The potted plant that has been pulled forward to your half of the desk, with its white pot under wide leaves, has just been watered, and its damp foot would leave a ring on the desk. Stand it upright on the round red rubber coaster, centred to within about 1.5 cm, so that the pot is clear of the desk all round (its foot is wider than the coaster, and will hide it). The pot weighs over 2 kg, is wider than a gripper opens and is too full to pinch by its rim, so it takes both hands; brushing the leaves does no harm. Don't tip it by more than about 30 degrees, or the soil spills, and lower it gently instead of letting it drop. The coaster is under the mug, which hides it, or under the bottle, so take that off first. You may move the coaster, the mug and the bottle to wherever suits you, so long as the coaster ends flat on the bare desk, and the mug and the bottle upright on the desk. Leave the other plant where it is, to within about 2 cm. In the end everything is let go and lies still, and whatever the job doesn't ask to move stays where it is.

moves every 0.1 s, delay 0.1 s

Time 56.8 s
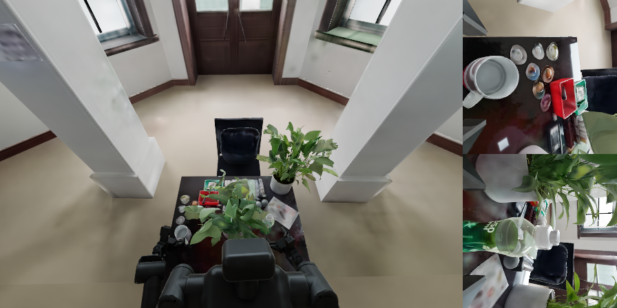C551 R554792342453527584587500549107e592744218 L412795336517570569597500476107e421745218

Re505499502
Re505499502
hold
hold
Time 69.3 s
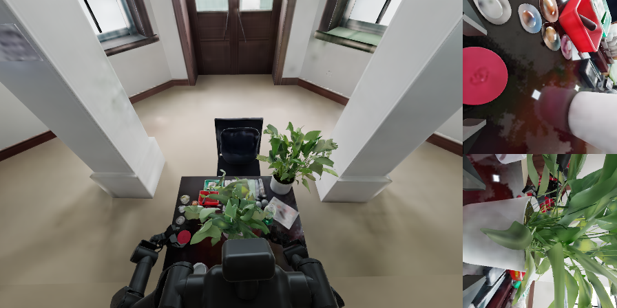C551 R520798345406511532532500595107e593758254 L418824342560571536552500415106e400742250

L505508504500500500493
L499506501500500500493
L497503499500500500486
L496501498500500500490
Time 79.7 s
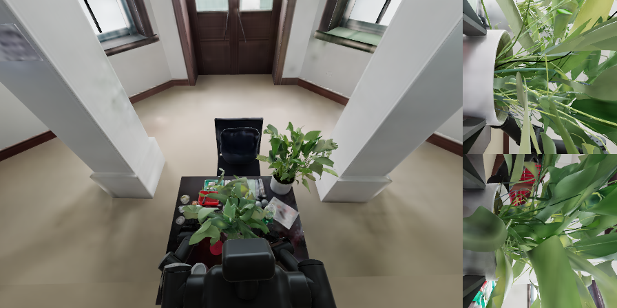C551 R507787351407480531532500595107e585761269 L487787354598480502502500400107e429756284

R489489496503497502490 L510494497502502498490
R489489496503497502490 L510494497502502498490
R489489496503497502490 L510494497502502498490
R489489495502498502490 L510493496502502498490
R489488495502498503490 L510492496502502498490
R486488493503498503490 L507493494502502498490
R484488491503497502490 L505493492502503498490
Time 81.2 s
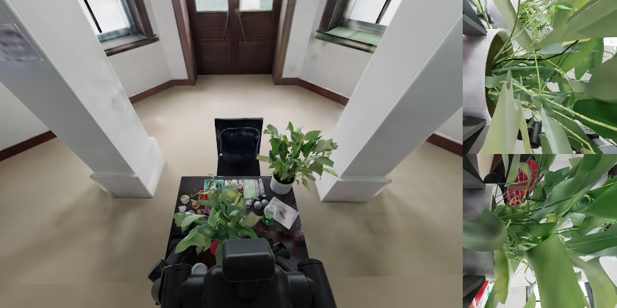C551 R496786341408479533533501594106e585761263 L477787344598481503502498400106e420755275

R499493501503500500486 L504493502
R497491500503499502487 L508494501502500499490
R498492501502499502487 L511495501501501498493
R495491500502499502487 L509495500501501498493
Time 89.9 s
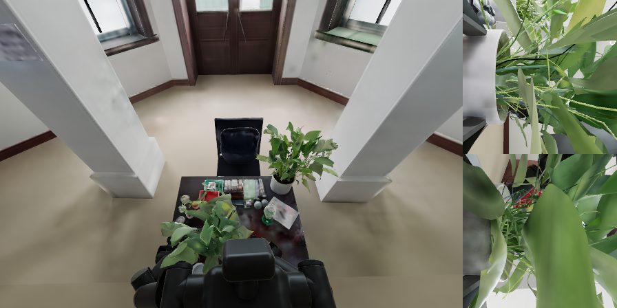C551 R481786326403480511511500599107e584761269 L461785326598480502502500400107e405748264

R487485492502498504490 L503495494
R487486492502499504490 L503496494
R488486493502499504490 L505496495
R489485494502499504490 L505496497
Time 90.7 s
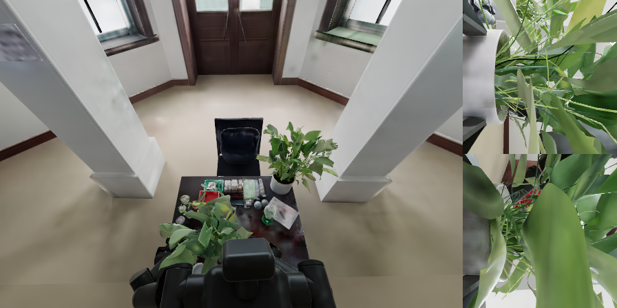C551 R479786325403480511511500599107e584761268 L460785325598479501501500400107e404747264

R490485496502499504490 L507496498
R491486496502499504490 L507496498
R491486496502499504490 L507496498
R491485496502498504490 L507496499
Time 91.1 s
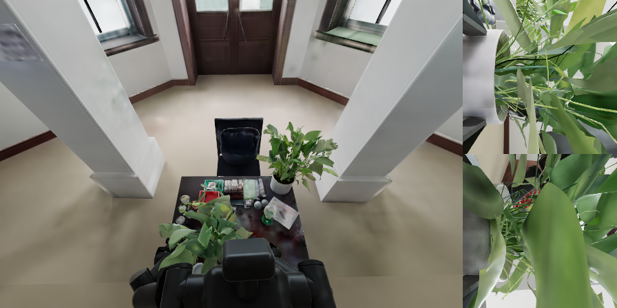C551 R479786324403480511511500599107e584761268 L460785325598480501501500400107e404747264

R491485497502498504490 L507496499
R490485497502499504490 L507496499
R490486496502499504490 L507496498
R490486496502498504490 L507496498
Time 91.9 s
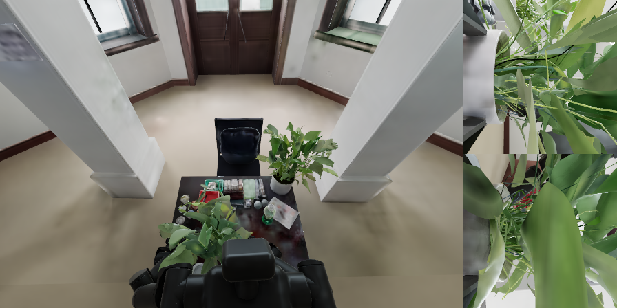C551 R479786325403480511511500599107e584761268 L460785325598480501501500400107e404747264

R491485496501498504490 L507496498
R490490497501499504490 L507500499
R490494497502499504490 L506504499
R490496497502499503490 L506506500
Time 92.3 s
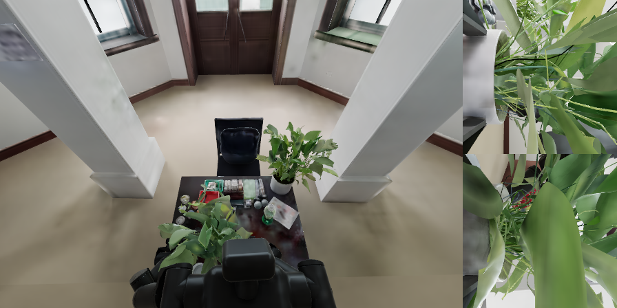C551 R479787324403480511511501599107e583761268 L460786324598480501501500400107e405748264

R490495498502498503490 L507505500
R491493498502498503490 L506503500
R491492498502499503490 L506501500
R492494498501499502514 L506500500500500499514
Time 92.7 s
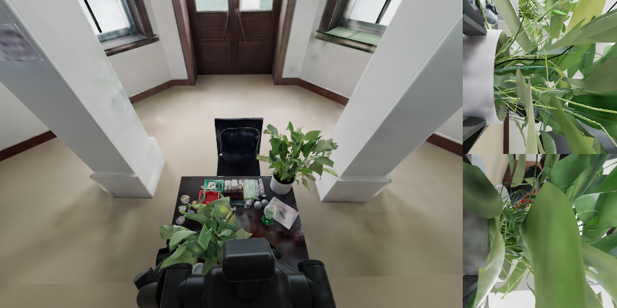C551 R479789324403480511511500599107e580762269 L459789324598479501501500400107e408750265

R494496499 L506501500e499499504
R495497499e500499507 L506501500
R496499499500500500500e502499507 L505501500500501500500
R498501500 L504501501500500501500
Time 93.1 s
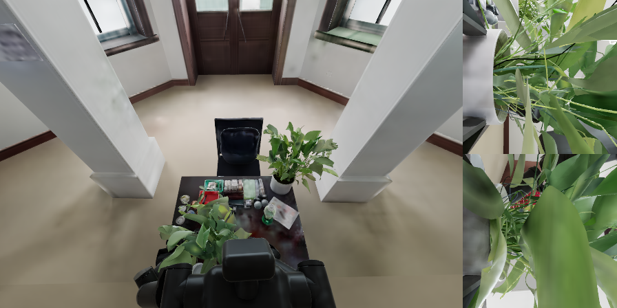C551 R479789324403479511511500599107e580762270 L459789324598479501501501400107e408750266

R499501500 L504501501
L504500501
L504500501
R498499500 L504500501
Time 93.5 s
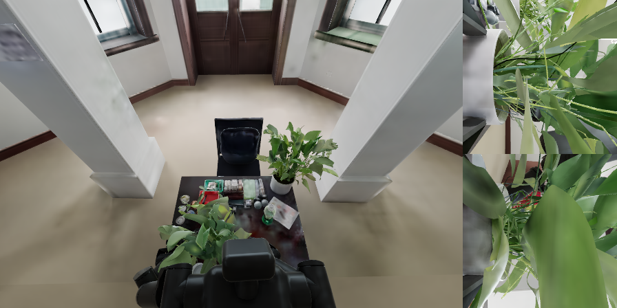C551 R479790324403479511511500599107e580761271 L459789324598480501501501400107e407749266

R498499500 L504500501
R498499500 L504500501
R498499500 L504500501
R499499500 L504500501
L504500501
L504500501
L504500501
L504500501
L504500501
L504500501
R502500499 L500500500
R505500499 L497500500
R511501499499500498500 L491500500499500501500
R516502498499500495500 L485501500499500504500
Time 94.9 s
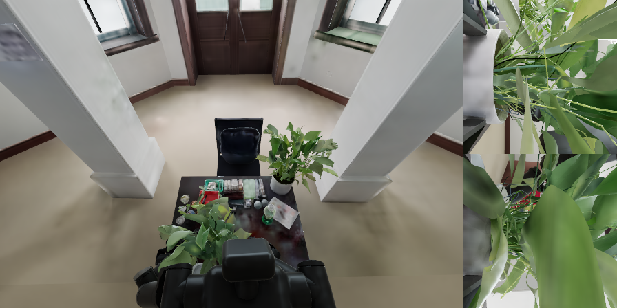C551 R479789324403479510510500599107e582761271 L458790324598480501501500400107e407749266

R523505497499501490500 L478502500500500509500
R525504496499500489500 L477502500500500511500
R524503496499500490500 L480502499500500510500
R514502498499500494500 L490501498500500505500
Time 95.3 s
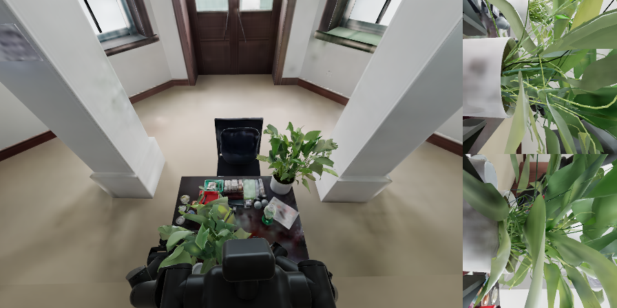C551 R486790323401491511511500599107e593758269 L450790325600492501502501400107e402744266

R512502498499500495500 L492501499499500504500
R513502498499500495500 L491501499499500505500
R514503498500500495500 L489501499500500505500
R511503499500500495500 L492502498500500504500
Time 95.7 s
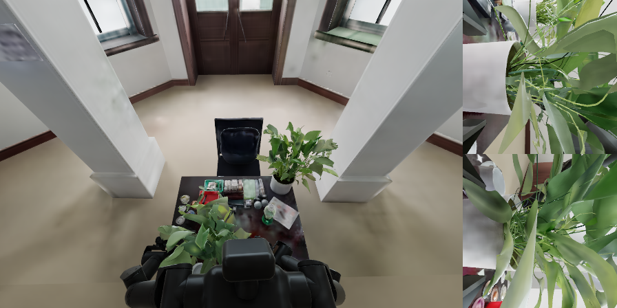C551 R491791323401499511511500599107e601754269 L446791324600499502502500400107e398741266

R510503499500500495500 L494502499499500504500
R510502500500501496500 L494501499499500503500
R510502500499501497500 L494501498500500503500
R510502499499500496500 L494501498500500503500
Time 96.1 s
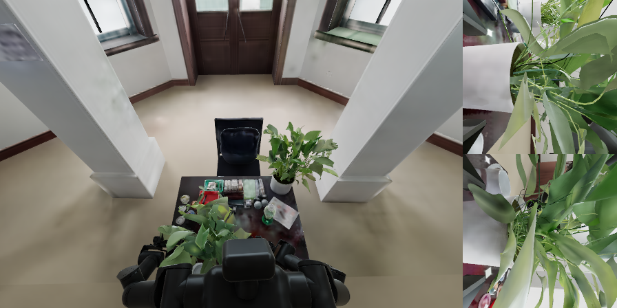C551 R493791322401504511511500599107e605752268 L443791324600505502502500400107e396739265

R508502500500500497500 L496500499
R506501500 Le497495503
R504502500 Le497496503
R504502500
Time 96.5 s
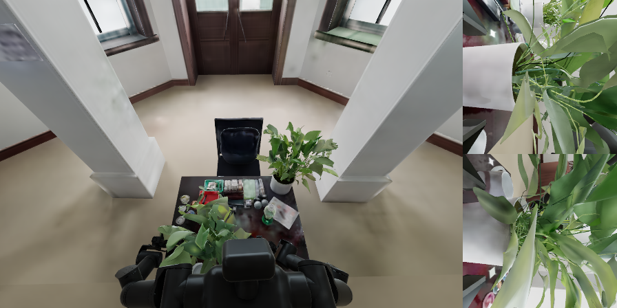C551 R495791322401506511511500599107e607751268 L442791324600507502502500400107e395737266

R503502501
R503502501
R503501500
R502501500
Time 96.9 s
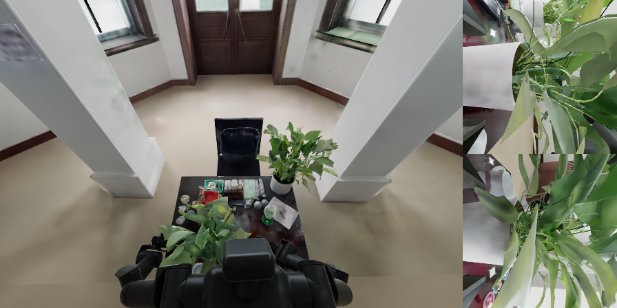C551 R495791322401507511511500599107e607751268 L442791324600507502502500400107e395737266

hold
hold
hold
hold
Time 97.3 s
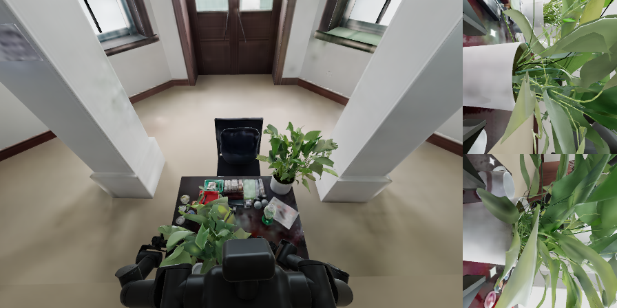C551 R496792322401507511511500599107e607751268 L442791324600507502502500400107e395737266

hold
hold
hold
hold
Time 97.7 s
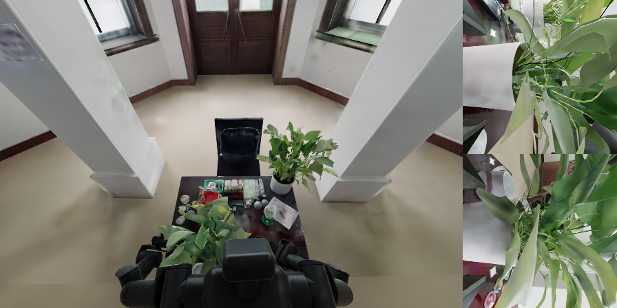C551 R496792322401507511511500599107e607751268 L442791324600507502502500400107e395737266

hold
hold
hold
hold
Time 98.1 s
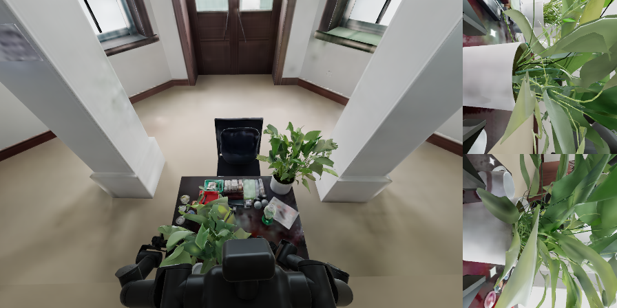C551 R496792322401507511511500599107e607751268 L442791324600507502502500400107e395737266

hold
hold
hold
hold
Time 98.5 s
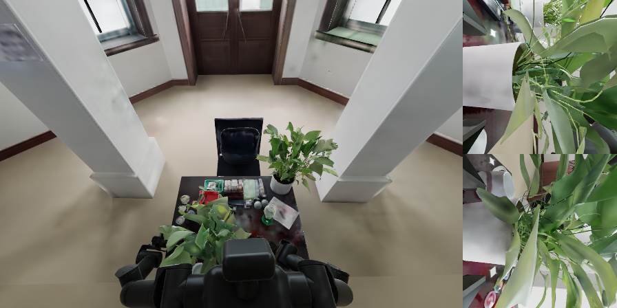C551 R496792322401507511511500599107e607751268 L442791324600507502502500400107e395737266

done
